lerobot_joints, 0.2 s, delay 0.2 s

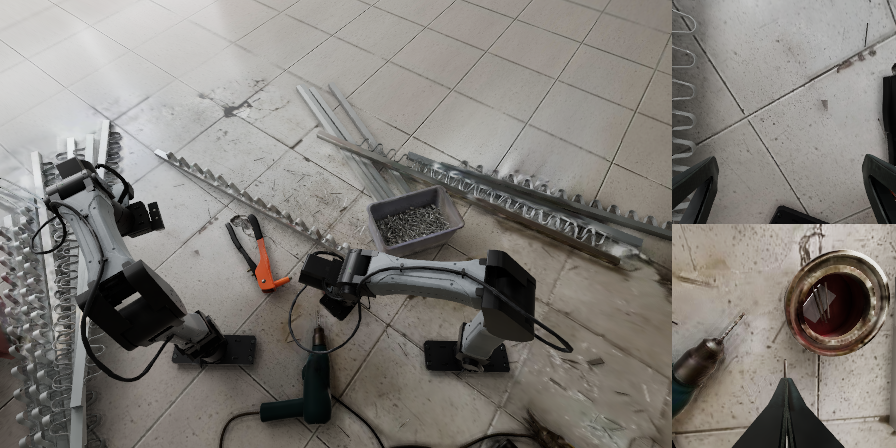R joints 74 96 71 -57 5 22, 106 0 92, 13 11 -99, 78 -62 3, 1. L joints 39 81 78 -74 3 13, 225 480 193, 21 10 -97, 43 -90 0, 98. Camera -154 0 911, 50 2 -87, 3 -100 0
{"right_j1.pos": 73.6, "right_j2.pos": 95.9, "right_j3.pos": 70.7, "right_j4.pos": -57.0, "right_j5.pos": 5.3, "right_j6.pos": 21.8, "right_grip.pos": 1, "left_j1.pos": 38.8, "left_j2.pos": 80.9, "left_j3.pos": 78.5, "left_j4.pos": -74.2, "left_j5.pos": 3.2, "left_j6.pos": 13.1, "left_grip.pos": 99}

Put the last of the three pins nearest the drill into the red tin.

{"right_j1.pos": 66.7, "right_j2.pos": 99.8, "right_j3.pos": 75.6, "right_j4.pos": -56.9, "right_j5.pos": 1.3, "right_j6.pos": 4.8, "right_grip.pos": 0, "left_j1.pos": 38.8, "left_j2.pos": 80.9, "left_j3.pos": 78.5, "left_j4.pos": -74.2, "left_j5.pos": 3.2, "left_j6.pos": 13.1, "left_grip.pos": 100}
